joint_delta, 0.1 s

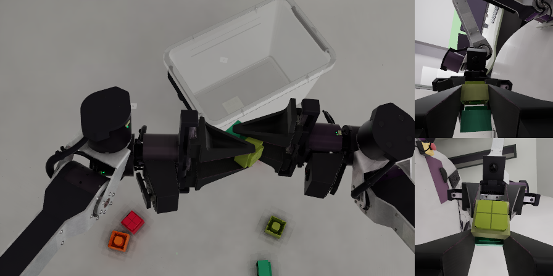R joints 13 87 52 48 -70 -69, 315 -46 334, 11 99 7, 17 -8 98, 31. L joints -30 91 70 7 61 89, 282 -50 342, -2 -99 -11, -23 11 -97, 31. Camera 49 11 946, 40 -2 -92, -5 -100 0

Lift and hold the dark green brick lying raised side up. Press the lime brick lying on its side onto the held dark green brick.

R501501503489494500469 L498500457596498483469
